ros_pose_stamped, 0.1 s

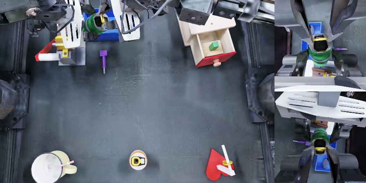R 177 83 235, 17 53 -83, 94 16 30, 24. L 186 117 189, 25 -33 -91, -97 -7 -24, 53. Camera -108 3 744, 18 0 -98, -2 -100 0
right_pose: {position: {x: 0.1772, y: 0.0832, z: 0.2353}, orientation: {x: -0.585, y: -0.756, z: -0.275, w: 0.101}}
right_gripper: {position: 0.0241}
left_pose: {position: {x: 0.1860, y: 0.1167, z: 0.1886}, orientation: {x: 0.699, y: -0.682, z: 0.211, w: 0.032}}
left_gripper: {position: 0.0530}

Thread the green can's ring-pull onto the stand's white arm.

right_pose: {position: {x: 0.1680, y: 0.0848, z: 0.2581}, orientation: {x: -0.583, y: -0.756, z: -0.280, w: 0.104}}
right_gripper: {position: 0.0000}
left_pose: {position: {x: 0.1860, y: 0.1168, z: 0.1886}, orientation: {x: 0.699, y: -0.682, z: 0.211, w: 0.032}}
left_gripper: {position: 0.0116}
